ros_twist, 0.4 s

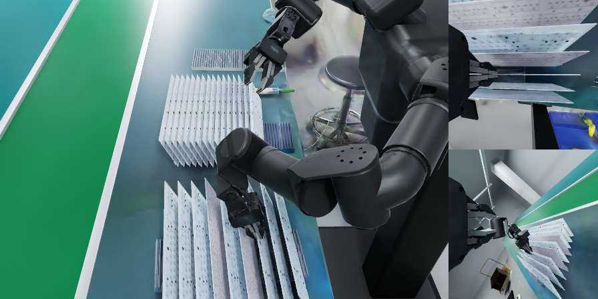R 344 7 388, 37 88 -30, -81 15 -56, 29. L 340 253 109, -35 -3 -94, -93 -8 35, 3. Camera 431 902 983, -1 -74 -67, -100 1 0

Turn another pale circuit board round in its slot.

right_twist: {linear: {x: 0.000, y: 0.000, z: 0.000}, angular: {x: 0.00, y: 0.00, z: 0.00}}
right_gripper: {position: 0.030}
left_twist: {linear: {x: 0.030, y: 0.004, z: 0.057}, angular: {x: -0.01, y: 0.01, z: -0.02}}
left_gripper: {position: 0.017}
